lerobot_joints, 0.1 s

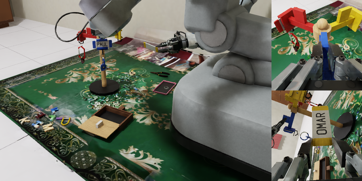R joints -85 34 -13 95 100 18 -35, 314 -152 228, 75 63 -18, 14 -43 -89, 35. L joints 43 -31 23 -108 -51 12 1, 497 84 330, 63 -62 -46, -70 -71 0, 10. Camera -365 993 696, 51 -71 -48, -81 -58 -1
{"right_j1.pos": -84.5, "right_j2.pos": 33.9, "right_j3.pos": -13.3, "right_j4.pos": 95.4, "right_j5.pos": 99.6, "right_j6.pos": 18.2, "right_j7.pos": -35.2, "right_grip.pos": 35, "left_j1.pos": 42.5, "left_j2.pos": -30.7, "left_j3.pos": 23.1, "left_j4.pos": -108.2, "left_j5.pos": -50.5, "left_j6.pos": 11.7, "left_j7.pos": 1.1, "left_grip.pos": 10}

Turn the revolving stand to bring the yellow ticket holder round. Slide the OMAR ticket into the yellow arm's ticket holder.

{"right_j1.pos": -83.3, "right_j2.pos": 38.8, "right_j3.pos": -12.9, "right_j4.pos": 98.2, "right_j5.pos": 104.2, "right_j6.pos": 16.6, "right_j7.pos": -33.9, "right_grip.pos": 0, "left_j1.pos": 42.5, "left_j2.pos": -30.7, "left_j3.pos": 23.1, "left_j4.pos": -108.2, "left_j5.pos": -50.5, "left_j6.pos": 11.7, "left_j7.pos": 1.1, "left_grip.pos": 0}
